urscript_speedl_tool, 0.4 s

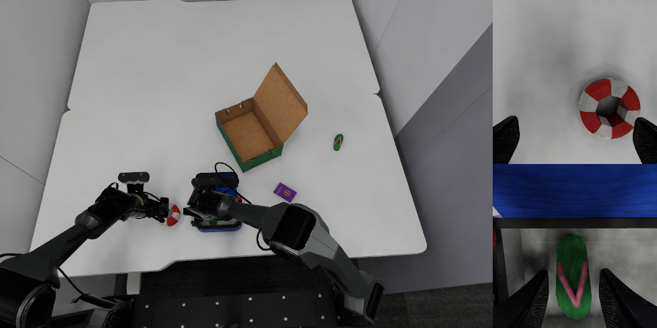R -109 915 277, 0 99 14, 100 -1 3, 37. L -284 849 275, 0 97 26, 100 0 -1, 90. Camera 939, 0 90 44, 100 1 0

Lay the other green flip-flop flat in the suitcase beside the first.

speedl(in_tool([0.006, -0.002, -0.070, 0.00, 0.00, 0.00]), a=5) # right
rq_move(161) # right
speedl(in_tool([0.000, 0.000, 0.000, 0.00, 0.00, 0.00]), a=5) # left
rq_move(24) # left
